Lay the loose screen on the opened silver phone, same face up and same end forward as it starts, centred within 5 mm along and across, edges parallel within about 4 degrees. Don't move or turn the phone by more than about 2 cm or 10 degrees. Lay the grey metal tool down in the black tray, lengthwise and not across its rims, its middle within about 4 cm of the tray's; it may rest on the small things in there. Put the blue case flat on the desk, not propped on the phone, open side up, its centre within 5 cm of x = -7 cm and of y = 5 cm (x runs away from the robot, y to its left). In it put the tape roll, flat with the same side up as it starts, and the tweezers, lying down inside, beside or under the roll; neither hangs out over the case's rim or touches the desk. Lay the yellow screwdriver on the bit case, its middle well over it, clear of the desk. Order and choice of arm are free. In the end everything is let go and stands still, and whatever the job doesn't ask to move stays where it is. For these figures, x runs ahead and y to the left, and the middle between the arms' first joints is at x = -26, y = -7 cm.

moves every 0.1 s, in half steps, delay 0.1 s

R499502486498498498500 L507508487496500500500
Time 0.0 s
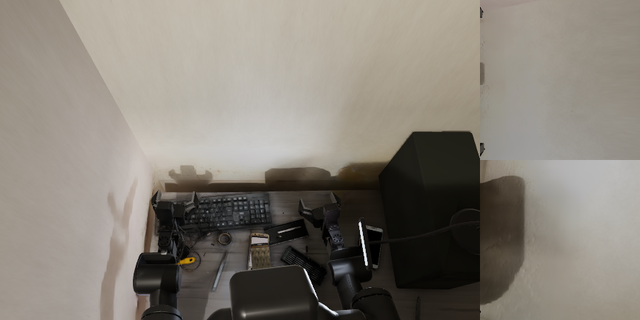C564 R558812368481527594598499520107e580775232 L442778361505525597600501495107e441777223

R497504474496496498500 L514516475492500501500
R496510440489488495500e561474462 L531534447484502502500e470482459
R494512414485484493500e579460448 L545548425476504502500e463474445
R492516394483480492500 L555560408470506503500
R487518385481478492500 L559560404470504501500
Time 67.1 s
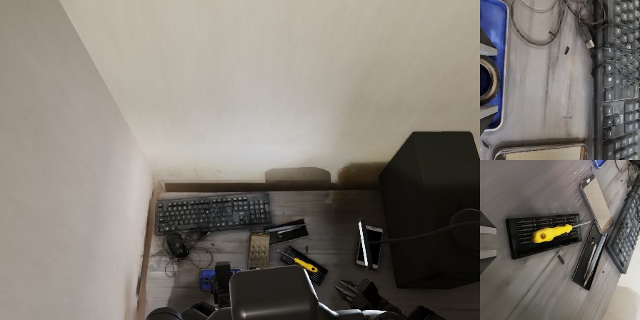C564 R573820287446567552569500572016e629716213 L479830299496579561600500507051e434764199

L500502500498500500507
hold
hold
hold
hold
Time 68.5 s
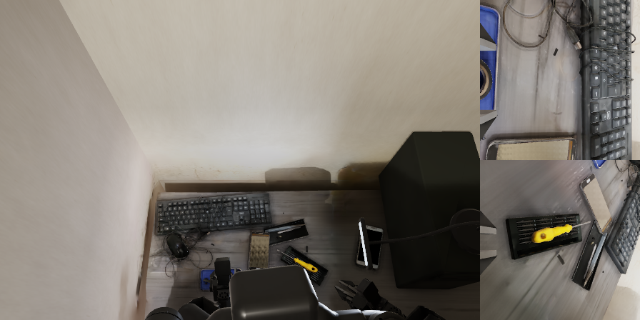C564 R573820287446567552569500572016e629716213 L479822301496580560600500506059e434765200

L499486506
L500494504
hold
hold
L496502500e498498496
L480504500e499492488
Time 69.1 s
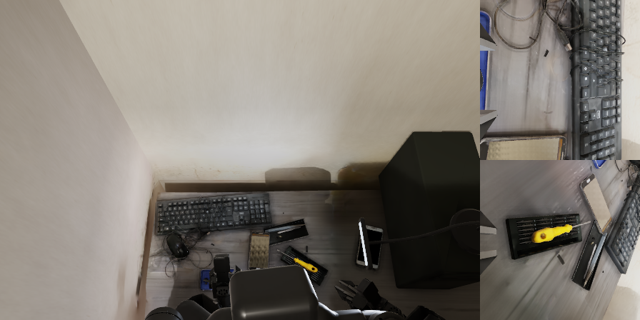C564 R573820287446567552569500572016e629716213 L479819302496579561600500507059e435765200

L460508500500502498500e498482476
L439510494500502496500e499472464
L418510486498502498500e498464458
L405510475496502500500e498458454
L396508466494504503500e498454454
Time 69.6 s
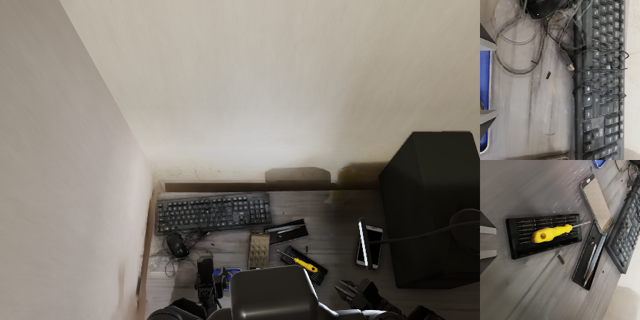C564 R573820287446567552569500572016e629716213 L466821301500579561600497503059e434759193

L393504454490506505500e498450454
L394498448488506505500e498450456
L404494445490504505500e498450460
L419492448490504505500e499454466
L439492456490504505500e498466476
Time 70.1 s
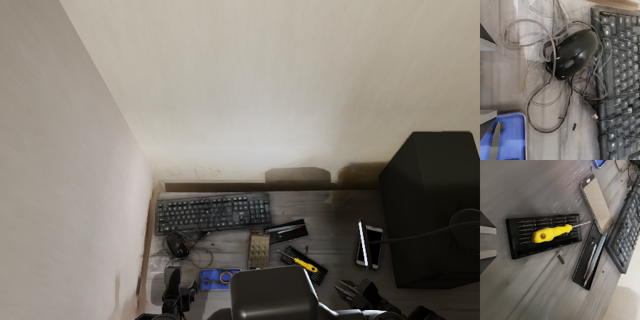C564 R573820287446567552569500572016e629716213 L443821290502584554600499498059e434748183

L461494474494502503500e499480486
L483498488e499490494
L496500496
hold
hold
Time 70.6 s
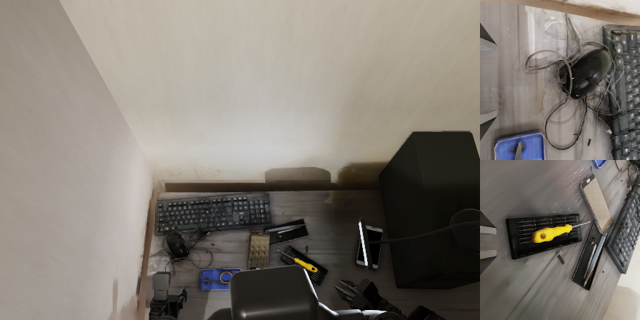C564 R573820287446567552569500572016e629716213 L436820285502586551600500497059e433744181

hold
L504502504500502500494
L507504509500502500494
L510512521502500500478
L515516531504500502481e480522522
L519518534506500499469e476524526
L520518536506502499478
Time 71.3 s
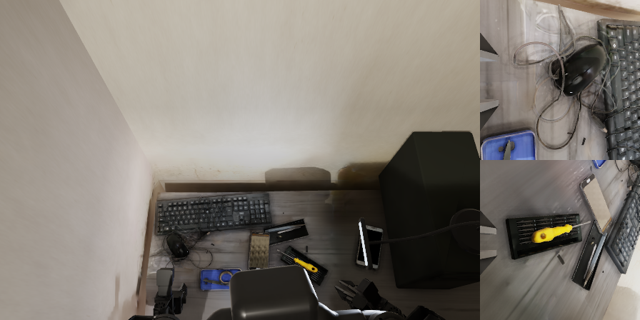C564 R573820287446567552569500572016e629716213 L438822289501585553600500497035e432748184

L517522534504500500476
L513520535504500500486
L505522534502500500493
L499524530e483524530
L493524527e481520528
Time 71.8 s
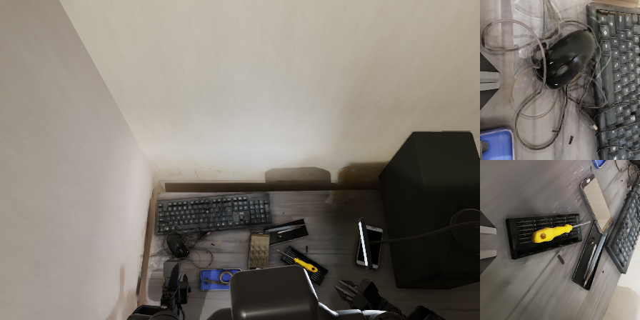C564 R573820287446567552569500572016e629716213 L441827298502583555600500497004e431755190

L490522525
L484514518500494500500
L479508512500488500500
L470506505500482500500
L466502503500480500500
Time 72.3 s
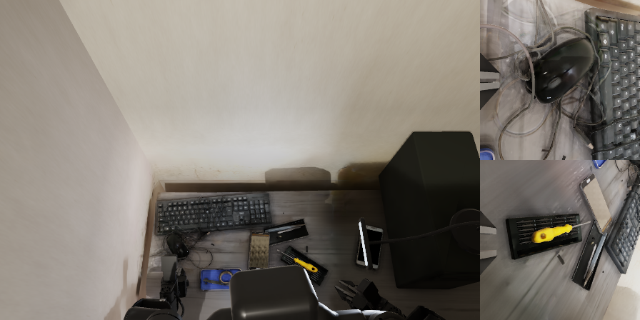C564 R573820287446567552569500572016e629716213 L438831302499583556600500502004e431759194

L464500501500480500500e506502499
L464500501500480500500e500500500
L462502502500482502500
L466500503500480502500
L468500505500478500500
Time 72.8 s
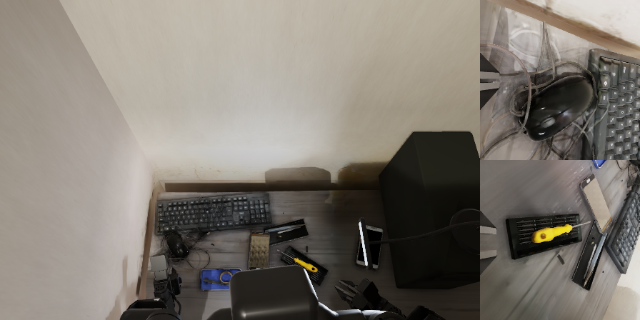C564 R573820287446567552569500572016e629716213 L429831302489583554598500519004e434761195

L470500505500478500500e503508508
L469500507500478500500e493506509
L469502507500480502500
L471500509500480502500
L475500508500480500500e499510512
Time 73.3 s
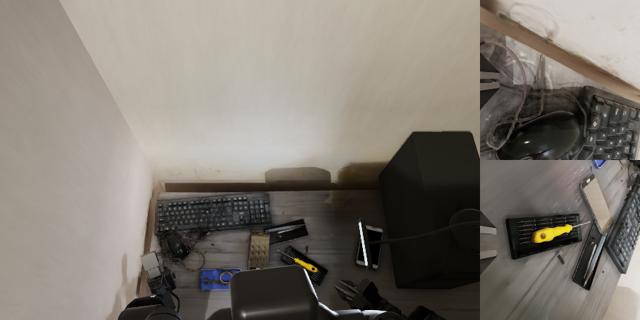C564 R573820287446567552569500572016e629716213 L422831304479583551593501538004e437763197

L479500508500484500500e481502508
L484502504500492500500
L494502501
hold
hold
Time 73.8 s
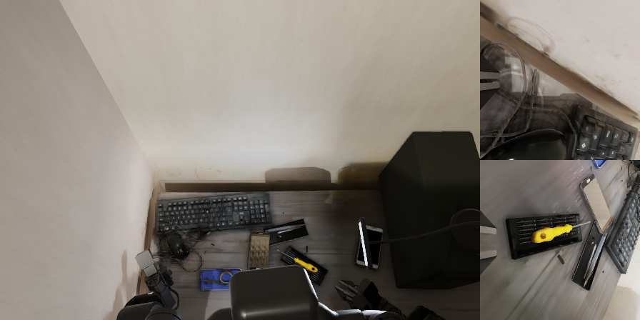C564 R573820287446567552569500572016e629716213 L419831305474583549589500546004e436764199

hold
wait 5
L504498500
L508498497
L517494492
L525494488e477482486
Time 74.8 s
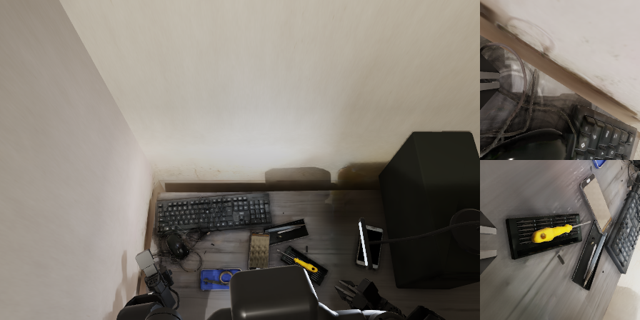C564 R573820287446567552569500572016e629716213 L419831305474583549589500546004e436764198

L533488485500500500505e472478483
L536486480498502502505
L544478478500500500520
L546472475502500500518e494474475
L548470473502500500529e485470473
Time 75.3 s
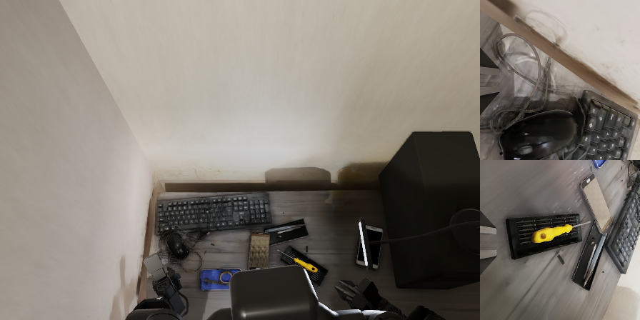C564 R573820287446567552569500572016e629716213 L427827301473583550588500547016e435760194

L549470471500502500520
L546470473500502500526
L542472476500500500517
L530480481500500500515e483482490
L523488488500500498508e472484497
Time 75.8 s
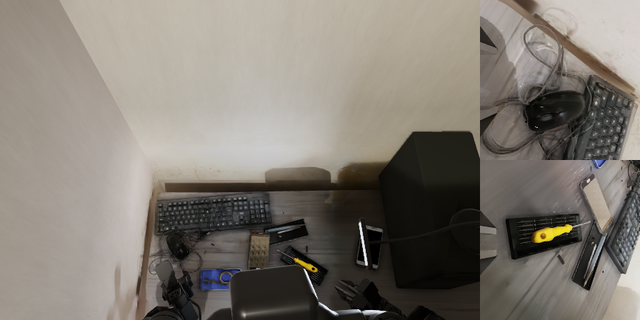C564 R573820287446567552569500572016e629716213 L437819295473582550588501547054e434754188

L511496493
L506498497
hold
hold
hold
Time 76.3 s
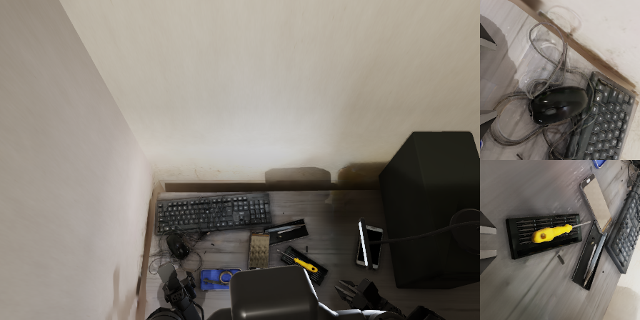C564 R573820287446567552569500572016e629716213 L439818294473582550588500547060e431753188

hold
hold
hold
hold
hold
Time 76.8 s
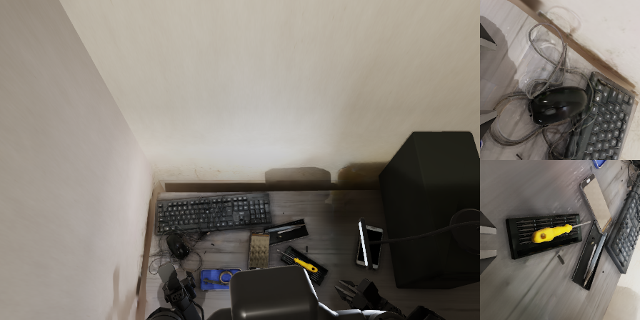C564 R573820287446567552569500572016e629716213 L439818294473582550588500547060e431753188

hold
hold
hold
hold
hold
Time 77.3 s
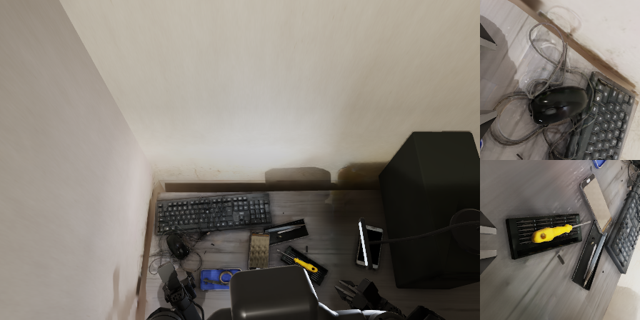C564 R573820287446567552569500572016e629716213 L439818294473582550588500547060e431753188

done
